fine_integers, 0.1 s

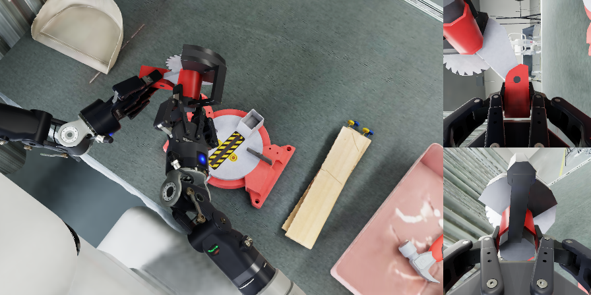R 403 77 247, 80 58 -16, 30 -62 -73, 45. L 417 171 173, 96 -29 -1, 0 3 -100, 33. Camera 138 -179 1102, 24 16 -96, 56 -83 0
40269,7738,24659,-18924,1895,-12087,4511,41743,17135,17333,-10328,14386,-13965,3270

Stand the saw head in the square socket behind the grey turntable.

40270,7738,24665,-18913,1871,-12108,0,41730,17103,17261,-10282,14447,-14014,4992
